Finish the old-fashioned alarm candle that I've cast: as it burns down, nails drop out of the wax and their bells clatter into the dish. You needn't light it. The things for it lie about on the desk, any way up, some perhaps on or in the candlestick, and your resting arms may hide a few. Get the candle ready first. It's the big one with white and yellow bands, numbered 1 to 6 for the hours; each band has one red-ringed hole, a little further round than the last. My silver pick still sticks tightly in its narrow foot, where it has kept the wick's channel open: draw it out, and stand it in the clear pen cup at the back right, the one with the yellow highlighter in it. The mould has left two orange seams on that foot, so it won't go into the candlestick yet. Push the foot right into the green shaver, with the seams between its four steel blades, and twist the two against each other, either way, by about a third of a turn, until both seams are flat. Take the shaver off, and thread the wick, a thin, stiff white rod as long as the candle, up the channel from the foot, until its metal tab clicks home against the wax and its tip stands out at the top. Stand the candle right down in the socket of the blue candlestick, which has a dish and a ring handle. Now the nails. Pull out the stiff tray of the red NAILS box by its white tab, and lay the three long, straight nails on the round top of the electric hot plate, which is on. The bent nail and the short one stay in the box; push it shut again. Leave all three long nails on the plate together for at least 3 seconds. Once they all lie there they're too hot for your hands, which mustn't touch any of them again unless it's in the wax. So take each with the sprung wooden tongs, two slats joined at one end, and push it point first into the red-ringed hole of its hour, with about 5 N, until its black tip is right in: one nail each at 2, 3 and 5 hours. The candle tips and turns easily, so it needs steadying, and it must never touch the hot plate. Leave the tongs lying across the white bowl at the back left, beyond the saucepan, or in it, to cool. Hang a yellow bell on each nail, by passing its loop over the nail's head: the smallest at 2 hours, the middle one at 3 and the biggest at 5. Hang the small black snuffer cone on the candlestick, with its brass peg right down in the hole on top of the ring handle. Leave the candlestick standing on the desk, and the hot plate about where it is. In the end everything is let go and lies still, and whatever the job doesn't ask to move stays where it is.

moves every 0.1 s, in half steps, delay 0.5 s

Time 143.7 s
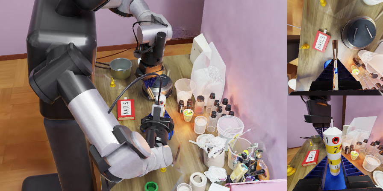C542 R517744501506514599600501494040e490680394 L505744532490599512587503550011e485667585

R502500499500490500490 L506500486e516484483
R500500500500492500490 L506500490e515478486
R500500500500492500490 L506500490502500499490
R500500500500494500490 L504502489
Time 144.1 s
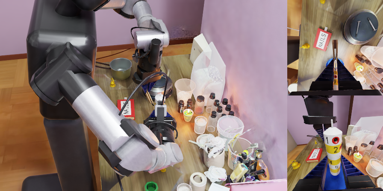C542 R516744501495514599600500505040e495678398 L504744526492599515590501545011e489665580

R500500500500494500490 L502502490
R498500501500492500490 L503500492502502499490
L502500495e509486491
Le506486495
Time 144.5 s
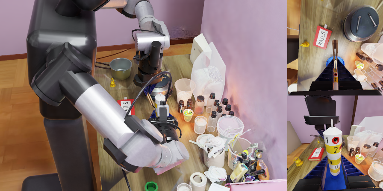C542 R516744501488514598599500512040e497678401 L505744523492599515590500544011e491663577

hold
hold
hold
L504500498
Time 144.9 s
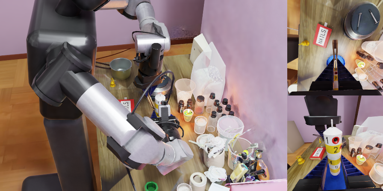C542 R516744501484514598599500516040e499678402 L505745521493599516590500543011e492663575

L508502494
L509502491498502501490
L505500493
L504500491
L504500487
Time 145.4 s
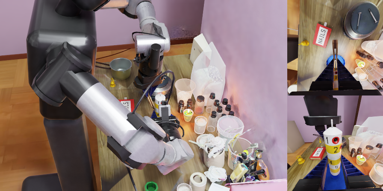C542 R516744501484514598599500516040e499678403 L506745521493598516590499543011e493662574

L504498487
L503498492e505488493
L504498491e505488493
L507500492
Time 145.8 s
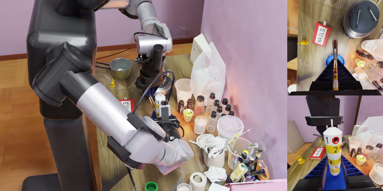C542 R516744501484514598599500516040e499678403 L507745520493598516590500543011e494662573

L505500488
L503500492
L504500491
L505500488
